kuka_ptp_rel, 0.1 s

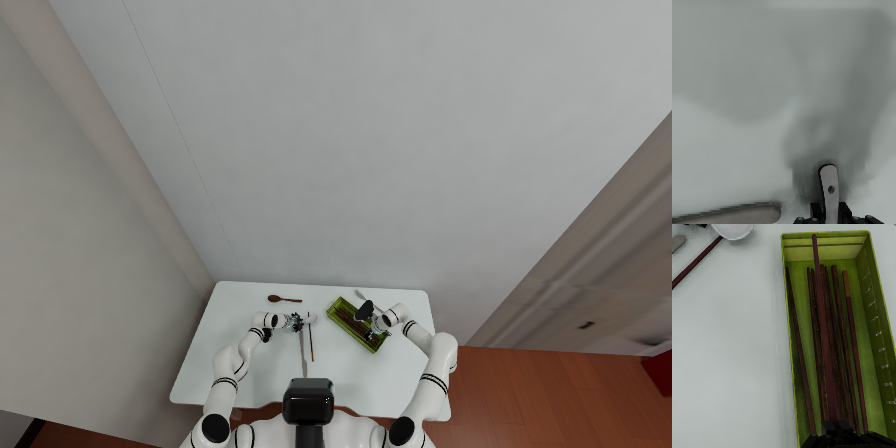R joints 55 75 -147 -67 89 53 -16, 427 -198 80, 18 19 -97, 75 -66 1, 6. L joints -56 -108 112 29 -64 -44 -114, 509 117 16, 37 -28 -88, 91 29 29, 15. Camera -73 -64 1306, 70 1 -72, 1 -100 0

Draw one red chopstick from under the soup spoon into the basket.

R: PTP_REL {A1 -0.14, A2 0.17, A3 0.21, A4 0.95, A5 0.41, A6 0.09, A7 -1.14}
R: GRIP(0.0)
L: GRIP(8.9)
